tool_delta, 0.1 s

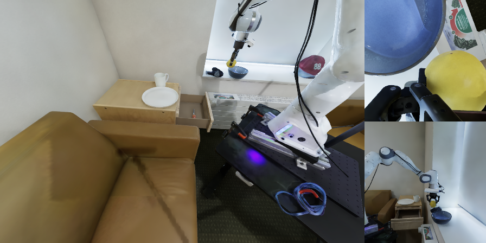R 440 307 1009, 0 100 2, -51 1 -86, 61. Camera 674, 4 72 70, 100 -6 0

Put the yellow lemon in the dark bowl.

R524456487498501505460
